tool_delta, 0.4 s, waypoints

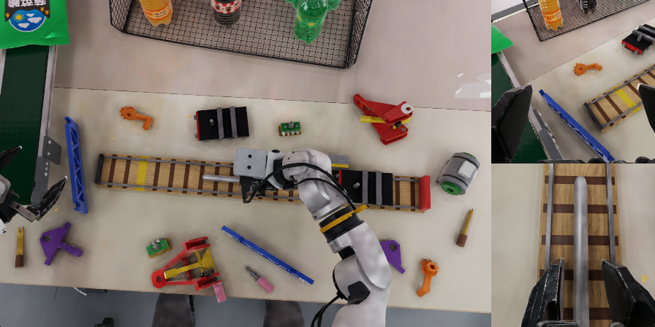R -2 830 194, -62 79 5, 8 1 100, 28. L -324 658 172, 45 39 80, 83 14 -54, 82. Camera 850, 0 97 26, 100 0 0

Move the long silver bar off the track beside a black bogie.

R496498504501499501472 L500500500
